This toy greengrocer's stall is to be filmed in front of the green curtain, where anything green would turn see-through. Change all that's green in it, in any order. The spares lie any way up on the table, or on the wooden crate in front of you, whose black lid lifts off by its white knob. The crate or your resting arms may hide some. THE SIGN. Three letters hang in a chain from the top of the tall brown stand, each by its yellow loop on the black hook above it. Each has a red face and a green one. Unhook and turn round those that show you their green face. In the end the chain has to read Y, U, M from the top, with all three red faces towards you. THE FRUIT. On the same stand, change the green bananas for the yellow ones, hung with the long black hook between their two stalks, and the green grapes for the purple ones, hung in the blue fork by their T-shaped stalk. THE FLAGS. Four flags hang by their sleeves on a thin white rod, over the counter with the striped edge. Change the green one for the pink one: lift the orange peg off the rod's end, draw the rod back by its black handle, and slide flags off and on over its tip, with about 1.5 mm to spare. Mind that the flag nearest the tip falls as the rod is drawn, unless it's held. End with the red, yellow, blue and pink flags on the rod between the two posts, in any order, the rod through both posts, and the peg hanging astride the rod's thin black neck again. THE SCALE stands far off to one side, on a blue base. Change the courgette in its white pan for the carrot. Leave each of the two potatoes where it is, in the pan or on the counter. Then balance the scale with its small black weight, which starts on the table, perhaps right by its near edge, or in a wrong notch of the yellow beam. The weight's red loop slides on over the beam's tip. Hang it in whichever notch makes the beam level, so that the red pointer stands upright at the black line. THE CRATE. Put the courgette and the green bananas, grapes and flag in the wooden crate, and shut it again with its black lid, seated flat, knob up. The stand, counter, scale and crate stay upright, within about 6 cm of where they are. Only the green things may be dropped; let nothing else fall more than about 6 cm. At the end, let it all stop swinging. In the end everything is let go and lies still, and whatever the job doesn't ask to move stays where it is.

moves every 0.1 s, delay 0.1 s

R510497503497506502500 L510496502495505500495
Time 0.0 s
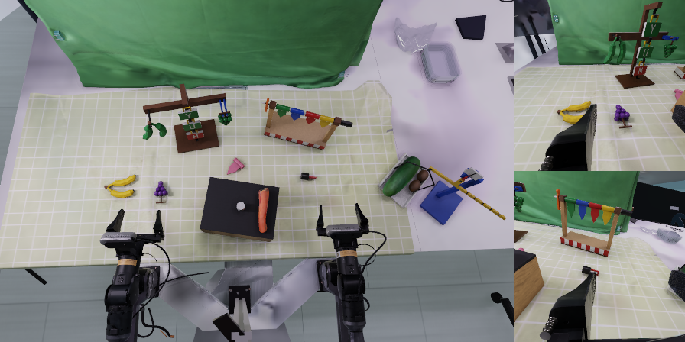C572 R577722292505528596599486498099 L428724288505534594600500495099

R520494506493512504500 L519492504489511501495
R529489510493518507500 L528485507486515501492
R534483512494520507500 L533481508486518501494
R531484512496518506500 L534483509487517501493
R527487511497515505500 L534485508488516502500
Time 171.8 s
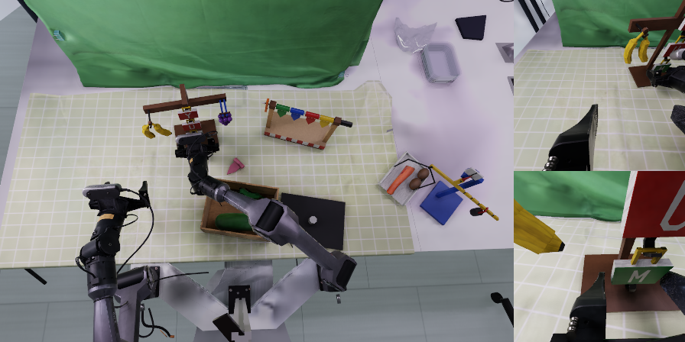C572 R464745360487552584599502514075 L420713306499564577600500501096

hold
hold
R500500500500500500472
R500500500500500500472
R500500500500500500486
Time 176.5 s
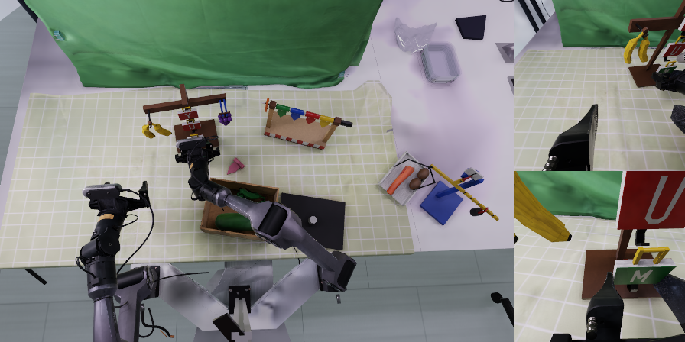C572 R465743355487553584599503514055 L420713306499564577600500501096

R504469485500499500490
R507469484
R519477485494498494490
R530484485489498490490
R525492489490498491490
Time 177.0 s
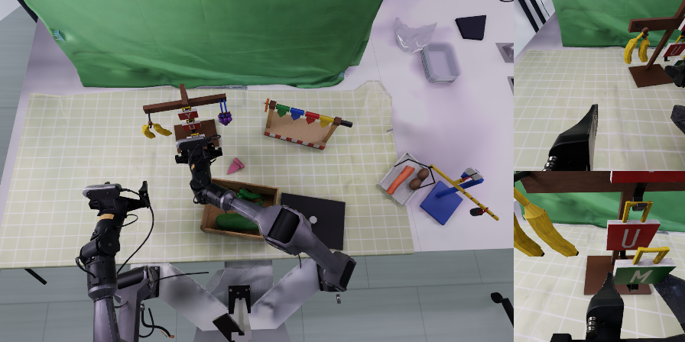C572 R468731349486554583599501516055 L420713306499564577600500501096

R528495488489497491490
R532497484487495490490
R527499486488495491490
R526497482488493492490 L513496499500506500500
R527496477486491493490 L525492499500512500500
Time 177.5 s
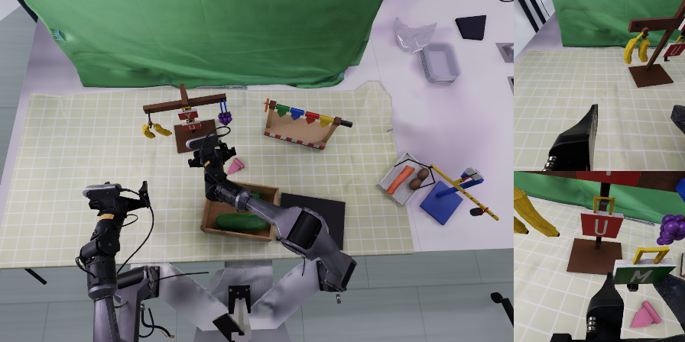C572 R480726344490567573597491521055 L420713305500564577600500501096

R522497480488492494490 L525492499500512500500
R521496477488490496490 L530487498500515501500
R522496472488488496490 L535484496500518501500
R518497476490489497490 L530485496500515500500
R515495474490488498490 L532485493501516500500
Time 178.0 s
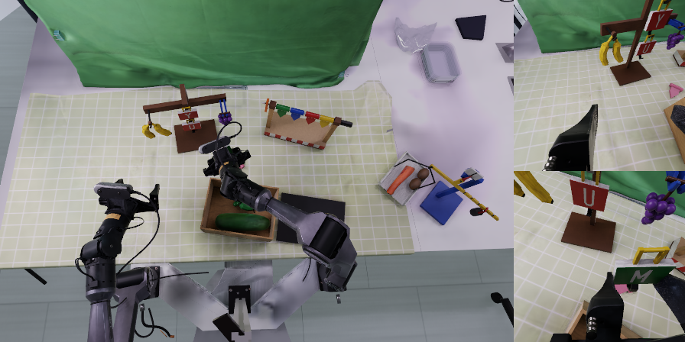C572 R491723334488579560593487535055 L431709305514564575598500482096

R515494469489486499490 L535484491501518500500
R513496474491487500490 L530486492501516500500
R512494471492486501490 L530485489501517500500
R512493468492484503490 L533484486502519500500
R508494474494487503490 L528486488502516500500
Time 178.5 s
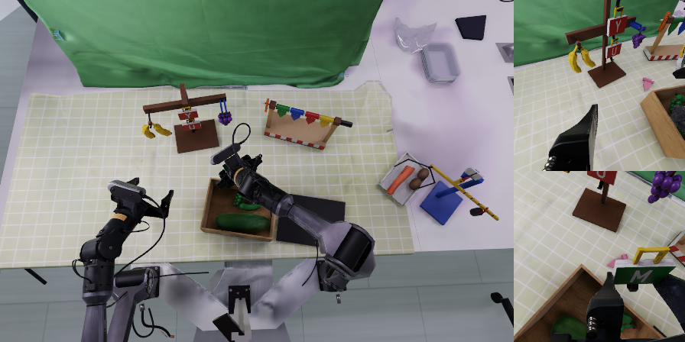C572 R498720322481586547585491552055 L442705303530564571592500461096

R506492472494485504490 L530486487501517500500
R506490468494484506490 L533485486501519500500
R505492474496486505490 L527487489500516500500
R503490471497485507490 L529489489500517500500
R504489468498484508490 L533489489499519500500
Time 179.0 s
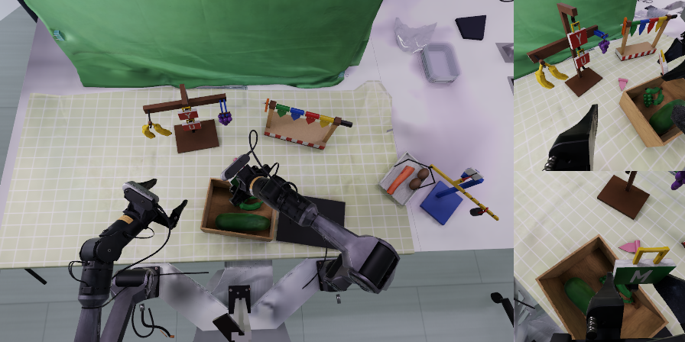C572 R503716310468588534573500568055 L453700299545563563581501441096

R502491476498487507490 L527492491499516500500
R500488474499486509490 L529491491499517500500
R500486471500484510490 L534490489499520500500
R501483465502482512490 L539488487499523499500
R500482464503481514490 L541488485499525499500
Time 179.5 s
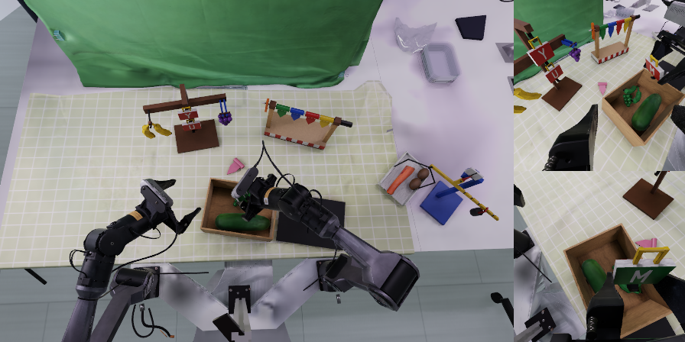C572 R507711297453585524557508582055 L466696296559564550564501423096

R500481465505482515490 L540488482499525499494
R499480467506483516490 L540488480499525499494
R499479469508485516490 L539488477500525499495
R498478471509486516490 L538489476500525498500
R499479473510487517490 L537489474500525498500
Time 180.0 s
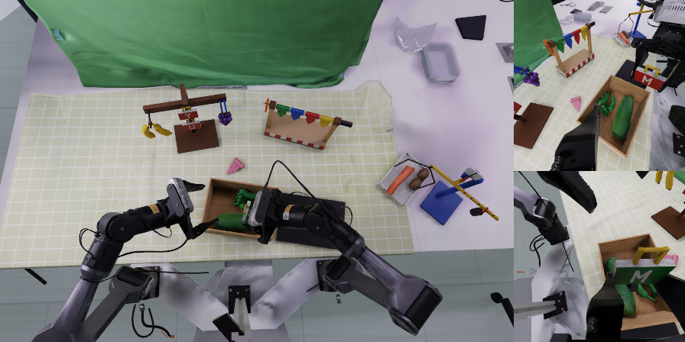C572 R509703282433572515532511594055 L482692291573563527534500406089

R499479476511488517490 L535489473500524498500
R498485485508492512490 L525492480500517498500
R497488491506495509490 L520493482499515498500
R498492494504497508490 L519493483500514498500
R498493495504498507490 L518493482500514498500
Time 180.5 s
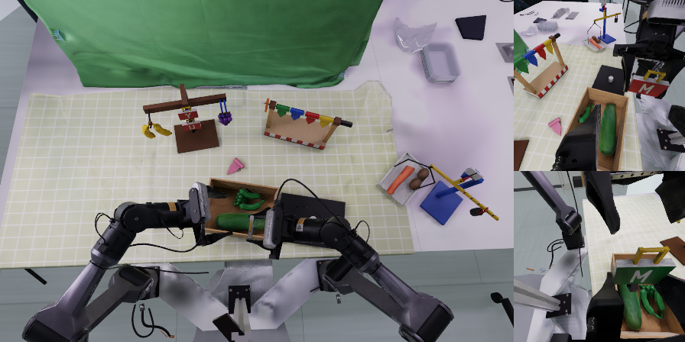C572 R511698272420558512517504599055 L494689285579561507509499400088

R498493496503498506490 L516494484500513499500
R498494500502499505490 L511496489499509499500
R498496502501500503490 L509496491499507499500
R498497503 L508496491500506499500
R498498503 L508495490500507499500
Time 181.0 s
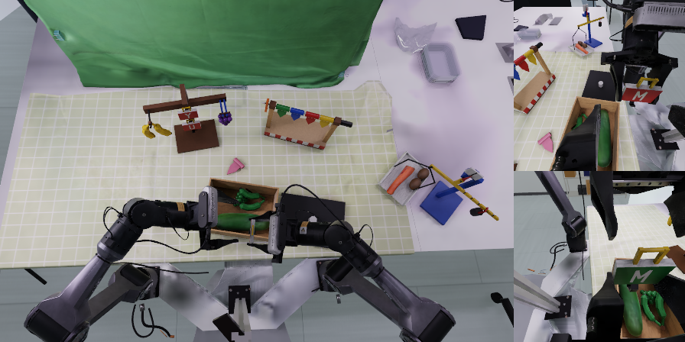C572 R511696270416554511513501599055 L499688281580560498497500400088

R498498503 L508495490500507499500
R498498503 L508495490500507499500
R498498503 L508496490500507499500
R498499502 L507496492499505499500
R499499502 L505497495499504499500
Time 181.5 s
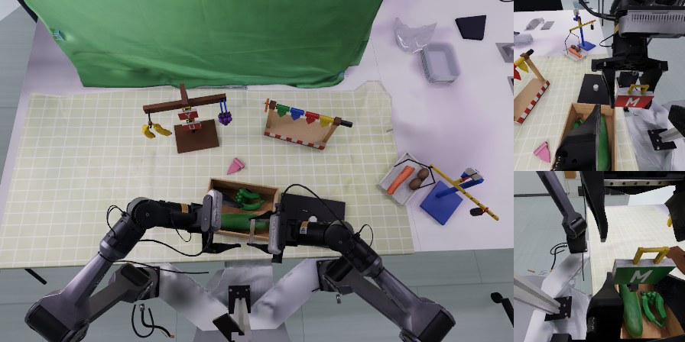C572 R511696270416553511513501599055 L502686278580559493491501400088

R499500502 L504498496
R499500502 L503499497
R499500502 L503499497
R500499502 L503499498
L502499498
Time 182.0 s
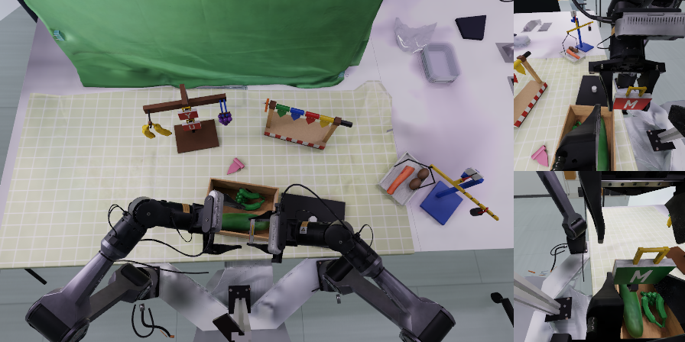C572 R511696270416553511514501599055 L502686278580559491489501401088

L502499499
hold
hold
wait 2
L505502498501499500491
L509504497502498500491
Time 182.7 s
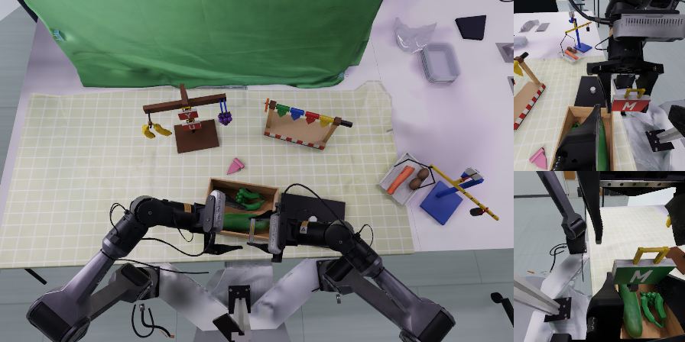C572 R511696271416552511514501599055 L503686277580559490487500401086

L512506498502497500493
L511509502502496500500
L510511503501496501500
L509512504500497501500
L508511504500497501500
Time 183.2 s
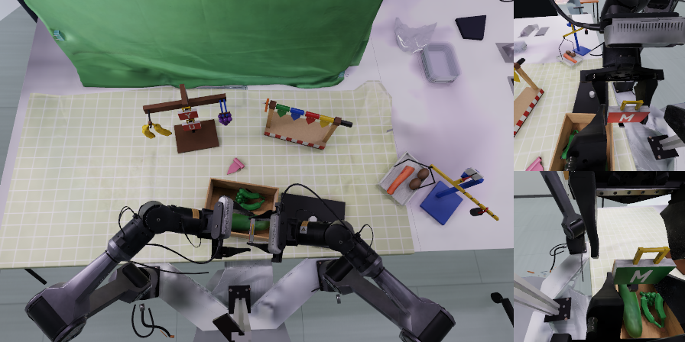C572 R511696271416552511514501599055 L508687275581557491487503401077

L507510504
L504508504
L502506504
L500505504
L500505503
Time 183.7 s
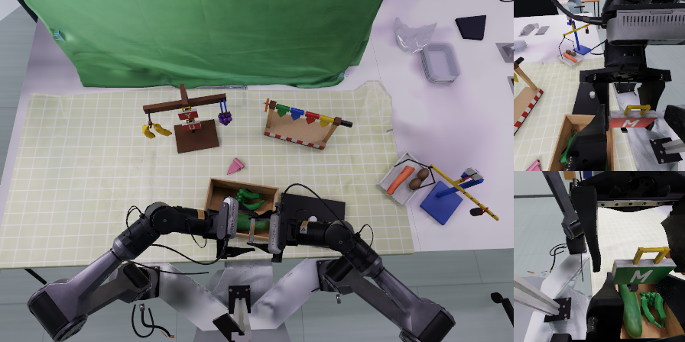C572 R511696271416552511514501599055 L510688275581558491487503401077

L499505503
L499505504
L499504503
L499502502
L499501502
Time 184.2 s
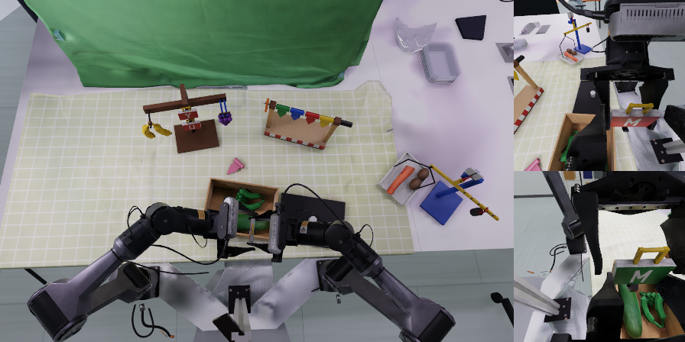C572 R511696271416552511514501599055 L510689275581558492489502401077

hold
hold
L500500501500500500470
L500500501500500500470
L500500501500500500484
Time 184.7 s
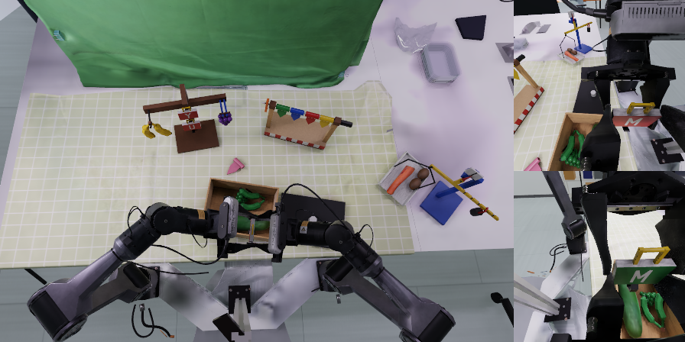C572 R511696271416552511514501599055 L510690276581558493489502401059

L500500499500500500492
L500500499500500500492
L500500499500501500492
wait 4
R500500500500501501525
R500499500500501501525
R509494498500501500516
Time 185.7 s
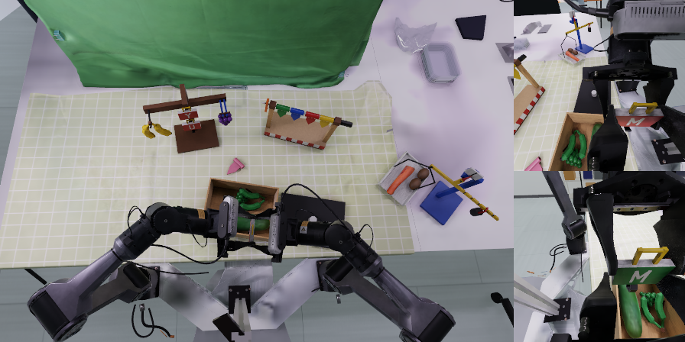C572 R511695271415552512514501599070 L510690276581558493489503401055

R519490494
R526494496500504499500
R529502497500507498500
R531513503500514497500
R533522506498518496500 L500501500
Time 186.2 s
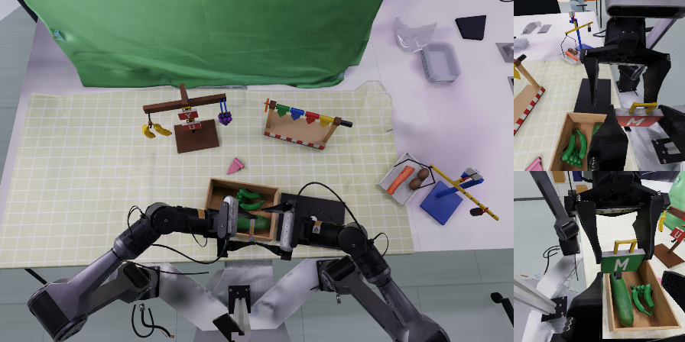C572 R519693273417551521524500597079 L510690276581558493489503401055

R533526508497521496500 L505504515498493500490
R533526512498522497500 L510507529496487499490
R523518509499516498500 L509506526496488499490
R521516511499515498500 L510506532496485498490
R522515514498516498500 L510506537495483497490
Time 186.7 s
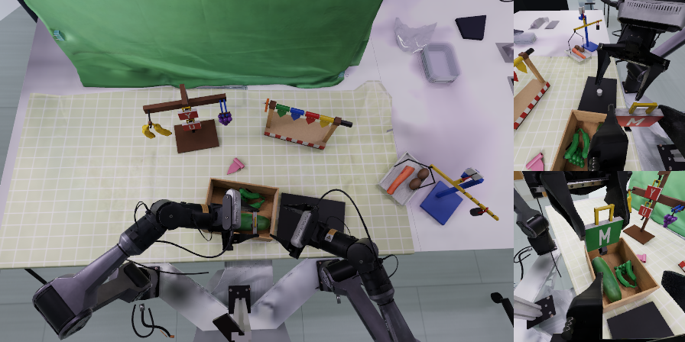C572 R530700278427554542550500587079 L512692281581558498497500400055

R521514513498515498500 L509506536496483497490
R522514517498516498505 L507508538496482497490
R524513520498517498505 L506510542496480497490
R521511518498515499500 L504509537496483498490
R523510520498515498500 L502510538496482498490
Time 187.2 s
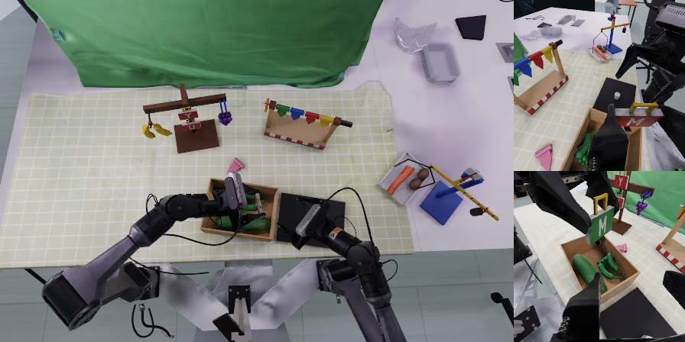C572 R538704286439556556568501573083 L515696295582556512519494402055

R525511522497517498500 L500511541496480498490
R522511519497515498500 L499509536497482498490
R525511520497516499507 L496512538497481498490
R529511521497517499507 L495513540497480498490
R526510517497515499500 L495512535498483499490
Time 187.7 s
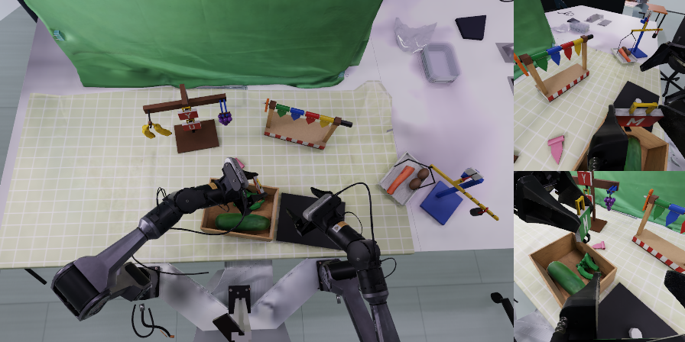C572 R547706295453557567583503555088 L514701308578556528540489409055

R528509516498515499500 L492513536498482499490
R531509517498517498500 L489514538498480499490
R527509514498515498500 L489512534498482499490
R530509514498516499507 L486514535498481499490
R535509514498517499507 L484516536498481499490
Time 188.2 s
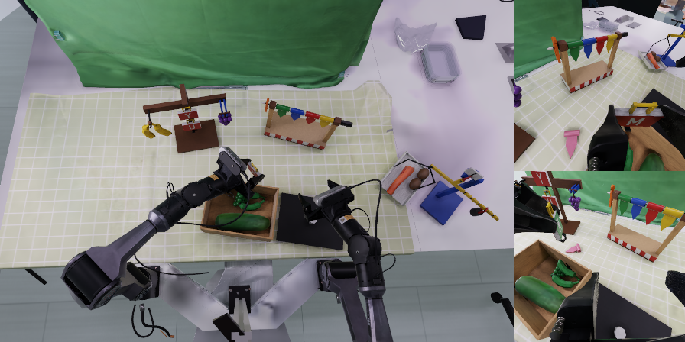C572 R557707303470558576594503535091 L511708320570557543560486421055

R530508511499515499500 L485514531499483500490
R531507510499515499500 L482515531500482500490
R535507510499517499500 L479516533500481501490
R532508508499515499500 L481514529500483501490
R528506506500513499500 L478516528500482501490
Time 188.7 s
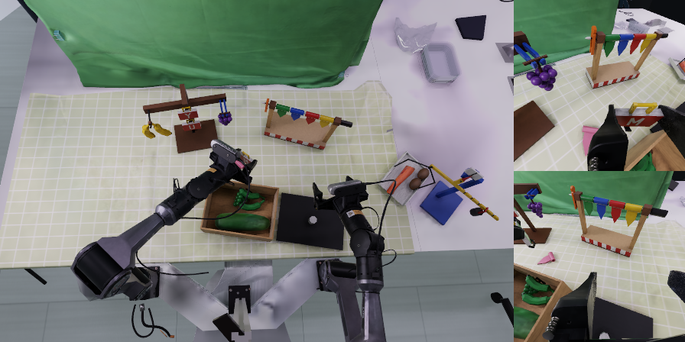C572 R570708309489558580599502512096 L504715331558558557577484438055

R525505504500512499500 L474517529501480501490
R520505502500509499500 L476514526501482501490
R512505500499506499500 L473514525501482502490
R505506499 L471515526502481503490
R502506499 L474513522502484503490
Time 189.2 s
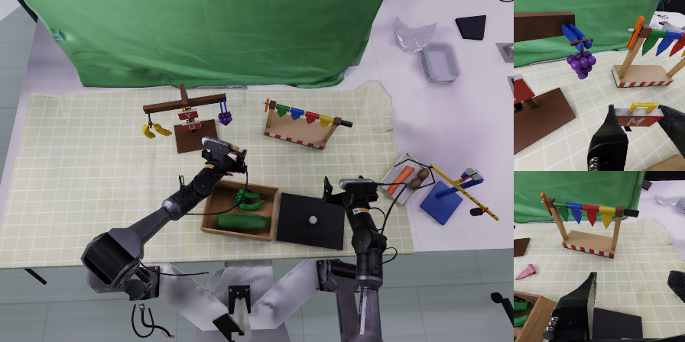C572 R578708311500557582600503498096 L496723339542560568590484458055

R501505499 L470514521502483504490
R499505499 L466515521502481503490
R499505499 L470512518502483503490
R499505499 L467513517502482503490
R499503500 L464513516503481504490
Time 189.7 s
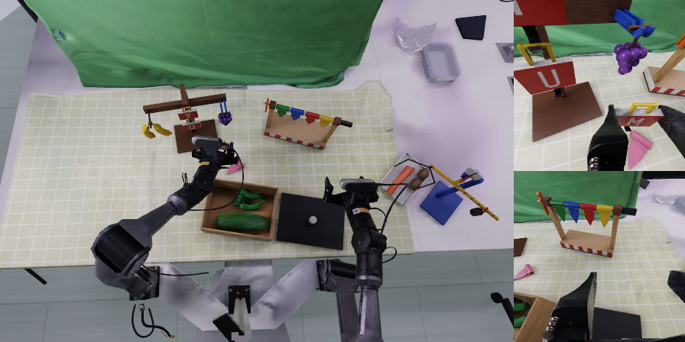C572 R579709311501558582600503497096 L485730346523562576597489480055

L468511513503483504490
L469509511503484504490
L471506509503485504490
L472505508503486504490
L476503506503488503490
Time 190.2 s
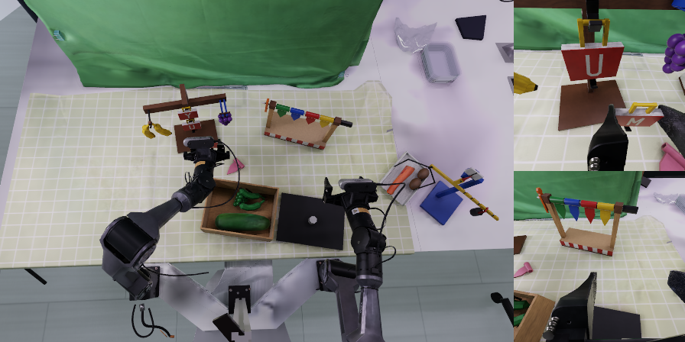C572 R579710311501558581600502497096 L474735349503561579600495500055

L482501505503491502490
L484499504503493502490
L486498504503494502490
L486498503503494502490
L486498503503494502490
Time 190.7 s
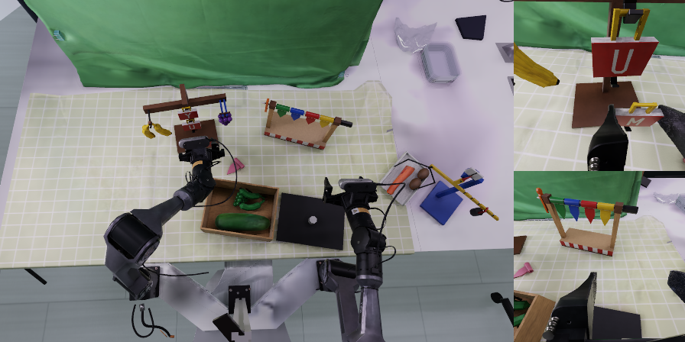C572 R579710311501558581600502497096 L469737350494560579600498510055

L486498502503493502490
L486498502503493502490
L488497502503495502490
L492496502503497501490
L494496501503498501490
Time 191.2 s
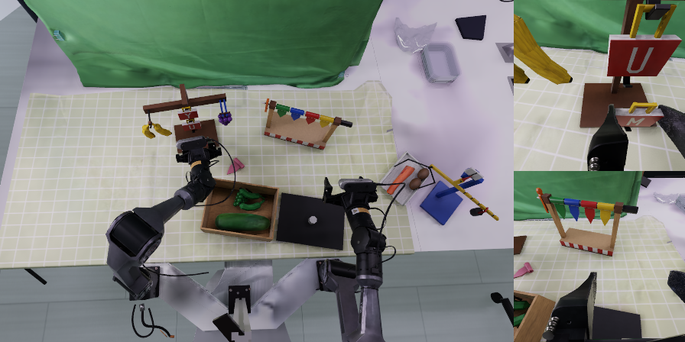C572 R579710311501558581600502497096 L466738350488559580599499516055

L495496501502498501490
L496495502502499501490
L496495502502499502490
L497495501
L498496501
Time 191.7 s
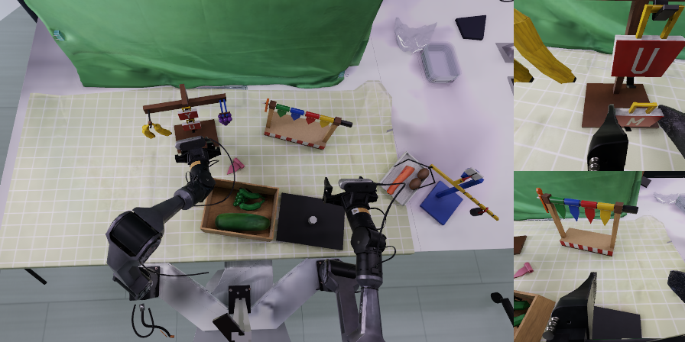C572 R579710311501558581600502497096 L465738350486559580598499518055

L499497501
L500498501
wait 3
L499499504
L498499506
L498500508501500500490
L500499509
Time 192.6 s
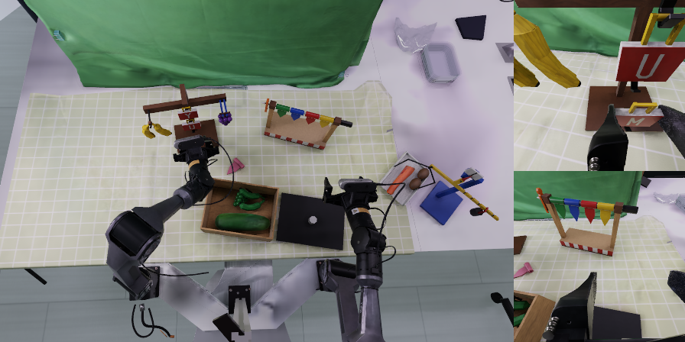C572 R579710311501558581600502497096 L463737351485558580598500518055

L500500509501500499490
L500500509
L502501507
L503501504
L504502502
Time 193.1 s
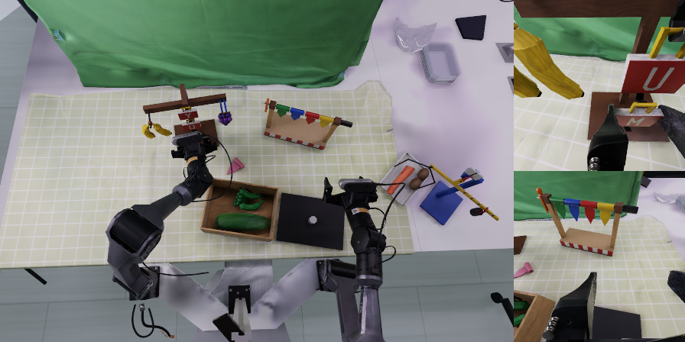C572 R579710311501558581600502497096 L461736354483556581598501520055

L504503501
L505503501
L505503501
L504502501
L502501501
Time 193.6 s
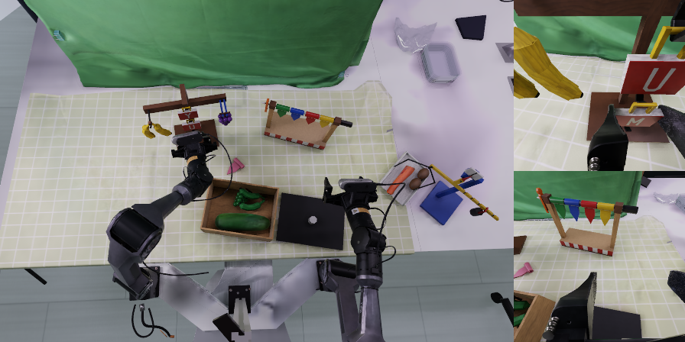C572 R579710311501558581600502497096 L462737354484556581598500519055

hold
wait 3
L500500502
L499501504
L499501505
L499501506
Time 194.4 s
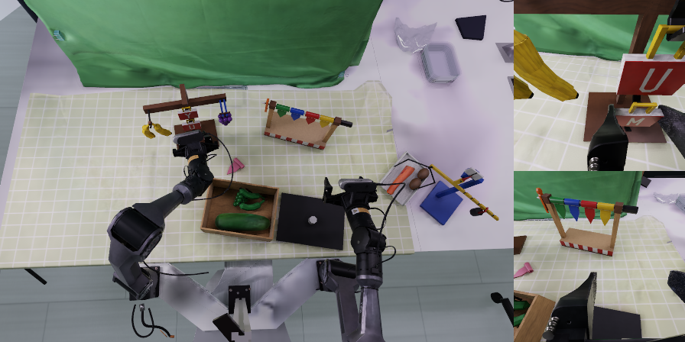C572 R579710311501558581600502497096 L462737355485557581598500518055

L499499506
L499499506
L499499504
L500500502
L500502501
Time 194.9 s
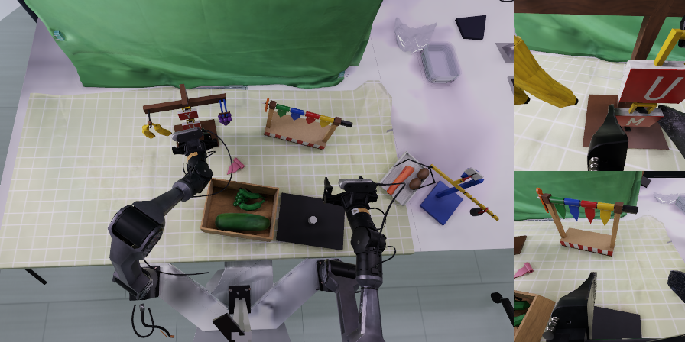C572 R579710311501558581600502497096 L462737357485557581598498519055

L500505501
L500506501
L500506500
L500504500
L499502499
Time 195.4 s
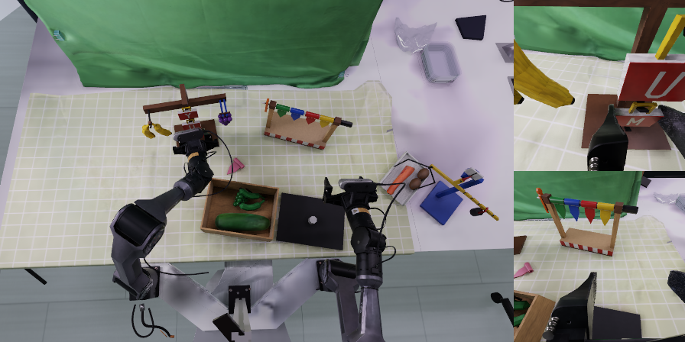C572 R579710311501558581600502497096 L462739358485557581598499518055

L498501499
L498501499
L498501499
L499501499
L498501499
L498501499
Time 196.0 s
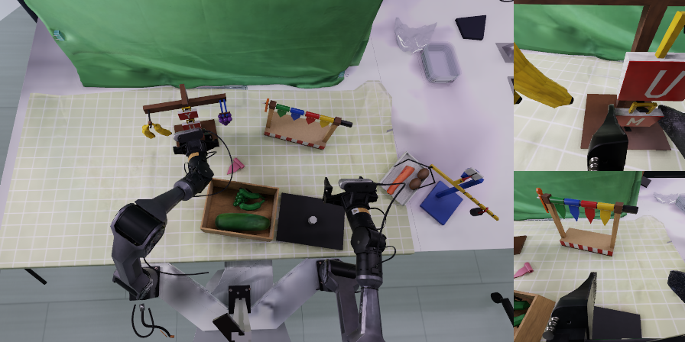C572 R579710311501558581600502497096 L462739358486557581598499518055

L499501499
hold
hold
L499500500501499500519
L499500500501499500519
L499500500501499500512
